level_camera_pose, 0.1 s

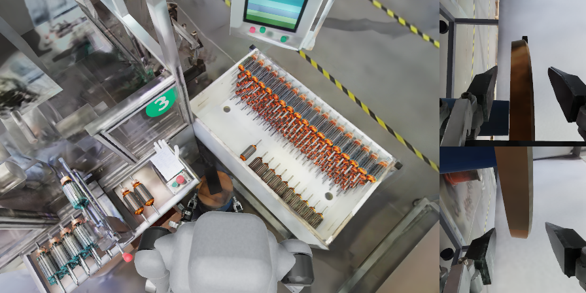R 86 1433 203, -37 0 93, 0 -100 0, 51. L -119 1432 221, 33 0 94, 0 -100 0, 51. Camera 1475, 1 94 33, 100 -1 0
R522858301463500593500400500051 L470858305533500594500400500051

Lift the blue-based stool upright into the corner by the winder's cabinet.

R519858307463500593500400500030 L473858312533500594500400500029
